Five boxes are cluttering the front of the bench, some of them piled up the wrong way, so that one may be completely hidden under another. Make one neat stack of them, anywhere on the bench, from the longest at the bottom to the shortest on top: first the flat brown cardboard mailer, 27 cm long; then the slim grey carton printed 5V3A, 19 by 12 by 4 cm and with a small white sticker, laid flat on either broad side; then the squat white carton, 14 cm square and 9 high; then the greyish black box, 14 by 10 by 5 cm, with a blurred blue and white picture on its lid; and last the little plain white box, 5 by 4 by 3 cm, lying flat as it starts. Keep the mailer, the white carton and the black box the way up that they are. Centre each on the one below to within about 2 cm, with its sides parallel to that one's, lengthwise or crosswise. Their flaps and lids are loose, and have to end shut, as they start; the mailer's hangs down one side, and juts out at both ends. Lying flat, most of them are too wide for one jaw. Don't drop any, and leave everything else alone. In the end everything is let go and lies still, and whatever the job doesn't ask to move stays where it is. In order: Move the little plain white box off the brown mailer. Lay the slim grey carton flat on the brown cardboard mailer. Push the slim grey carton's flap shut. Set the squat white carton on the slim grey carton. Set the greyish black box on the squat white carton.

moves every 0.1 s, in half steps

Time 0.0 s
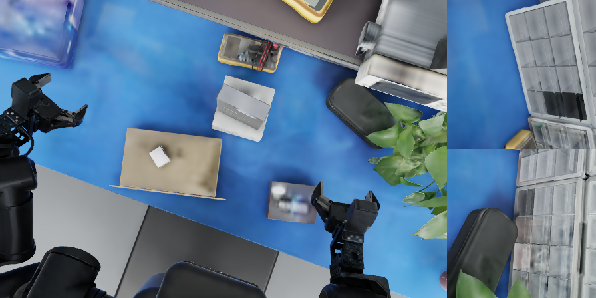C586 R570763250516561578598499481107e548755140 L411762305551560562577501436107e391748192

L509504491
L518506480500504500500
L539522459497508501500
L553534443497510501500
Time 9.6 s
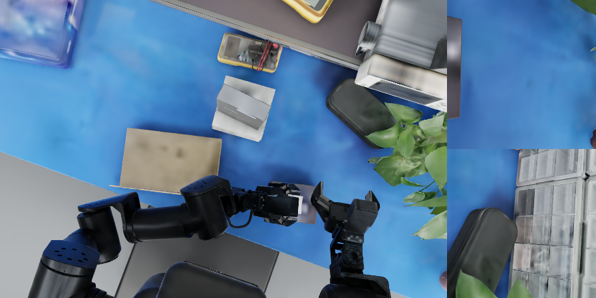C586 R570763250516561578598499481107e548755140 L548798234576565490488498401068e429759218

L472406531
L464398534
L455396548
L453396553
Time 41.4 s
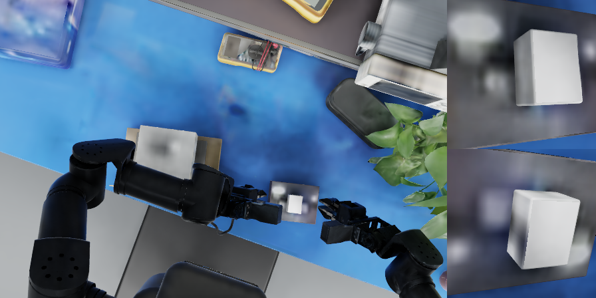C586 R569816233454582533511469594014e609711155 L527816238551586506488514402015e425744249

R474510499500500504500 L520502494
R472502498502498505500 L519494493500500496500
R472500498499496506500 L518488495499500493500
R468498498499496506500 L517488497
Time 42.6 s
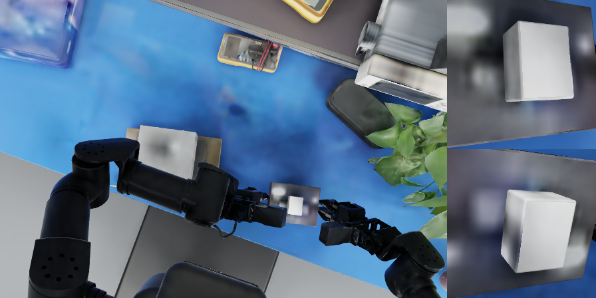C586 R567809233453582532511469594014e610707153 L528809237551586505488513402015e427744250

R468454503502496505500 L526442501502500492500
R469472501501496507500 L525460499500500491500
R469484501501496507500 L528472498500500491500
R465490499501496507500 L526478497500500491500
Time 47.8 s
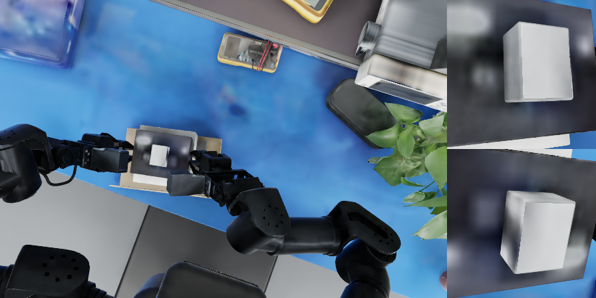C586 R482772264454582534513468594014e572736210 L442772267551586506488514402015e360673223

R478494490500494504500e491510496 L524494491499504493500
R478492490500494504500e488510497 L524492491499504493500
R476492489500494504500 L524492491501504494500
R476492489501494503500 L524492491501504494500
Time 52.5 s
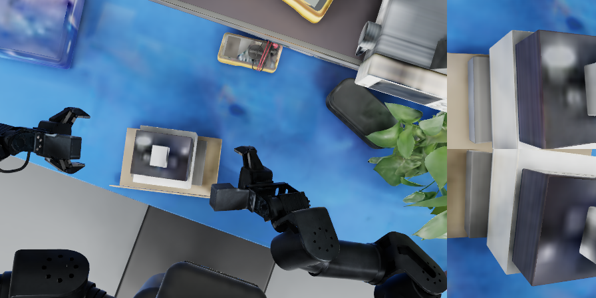C586 R504767257454582534513468594107e591731194 L420766274551586506488514402107e360663214

hold
hold
hold
hold
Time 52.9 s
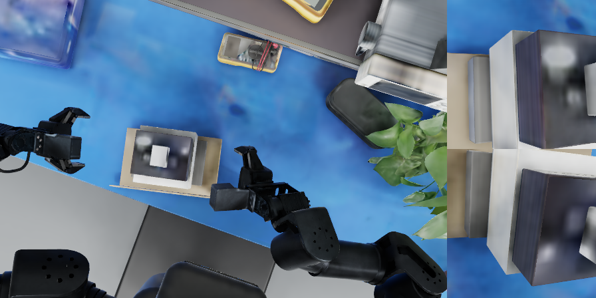C586 R504767257454582534513468594107e591731194 L420766274551586506488514402107e360663214

hold
hold
hold
hold
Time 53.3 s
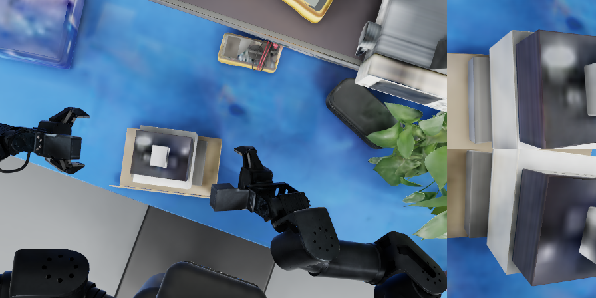C586 R504767257454582534513468594107e591731194 L420766274551586506488514402107e360663214

done
